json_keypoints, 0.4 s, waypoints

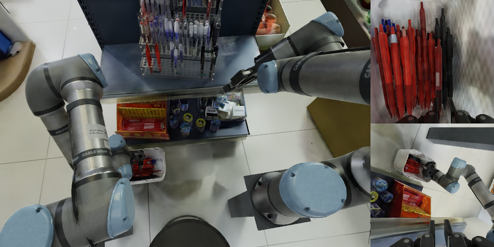R 352 -217 660, -4 74 -67, -36 61 70, 15. L 255 234 107, -21 1 -98, -98 5 21, 14. Camera -21 -15 1250, 41 -6 -91, -15 -99 0
{"right": {"points": [357.3, -306.7, 740.4, 358.7, -228.3, 647.8, 346.1, -206.6, 672.7]}, "left": {"points": [280.1, 231.9, 224.7, 238.2, 234.5, 111.0, 271.4, 232.7, 103.8]}}

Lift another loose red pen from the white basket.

{"right": {"points": [357.3, -306.5, 740.2, 358.7, -228.4, 647.3, 345.8, -206.3, 672.7]}, "left": {"points": [275.7, 216.4, 175.6, 229.7, 219.3, 63.5, 262.9, 217.5, 55.0]}}
